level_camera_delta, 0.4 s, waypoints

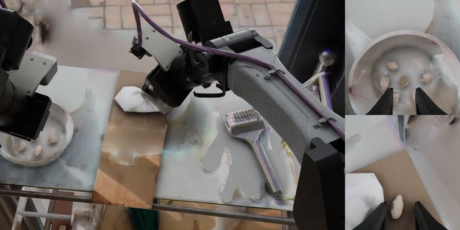R 8 687 537, -54 78 33, 53 0 85, 27. L -188 657 425, 10 94 33, 95 1 -31, 21. Camera 714, 5 82 56, 100 -6 0

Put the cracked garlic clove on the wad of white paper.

R501502500499501499501 L500500500500500500501
